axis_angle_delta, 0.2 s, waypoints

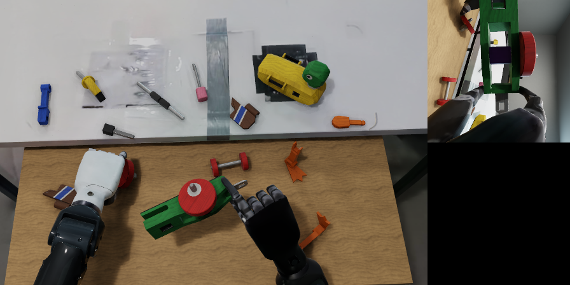R 392 -33 130, 75 64 -20, 11 18 98, 51, tips 0 95 172, 1 163 187, -13 98 116, -31 103 119, -51 105 116. L 471 200 -27, 31 -23 -92, 92 -19 35, 63, tips 35 80 177, 36 156 185, 37 94 119, 53 96 115, 70 102 111. Camera 126 -17 905, 42 2 -91, 4 -100 0

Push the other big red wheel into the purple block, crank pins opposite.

right position: 0.5 -0.1 -0.2; rotation: 0.65 0.71 0.25 3.8; gripper: 0.2; thumb: 0.0 -0.1 0.0; index: 0.0 0.0 0.0
left gripper: 1.8; index: 0.0 0.1 0.0; little: 0.0 0.0 0.0
